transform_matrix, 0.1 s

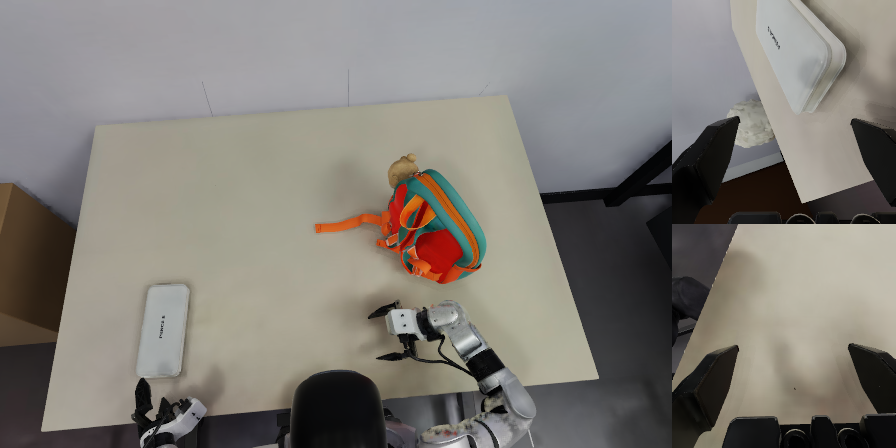R 226 -85 52, -9 85 -53, 100 9 -2, 81. L 143 379 66, 82 37 -43, -38 -19 -90, 80. Camera 56 14 1012, 42 -3 -91, -7 -100 0
right matrix: -0.035 0.995 -0.090 0.226 0.524 0.094 0.846 -0.085 0.851 -0.018 -0.525 0.052; gripper: 0.081
left matrix: 0.418 -0.385 0.823 0.143 -0.908 -0.194 0.370 0.379 0.017 -0.902 -0.431 0.066; gripper: 0.080

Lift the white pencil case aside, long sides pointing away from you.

done
